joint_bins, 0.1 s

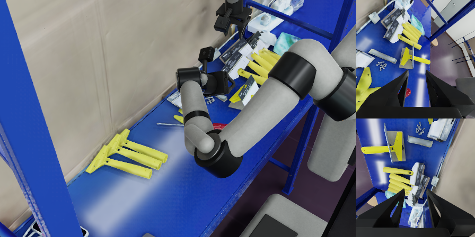R joints -94 34 -106 -74 29 12 -60, 456 -197 178, -9 0 -100, 98 16 -9, 50. L joints -29 49 -44 -117 49 46 -46, 353 -11 143, -20 -83 -53, -82 -16 56, 39. Camera -144 867 1081, 42 -53 -74, -79 -62 0

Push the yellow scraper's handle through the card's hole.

128 128 128 128 128 128 128 143 128 128 128 128 128 128 128 114
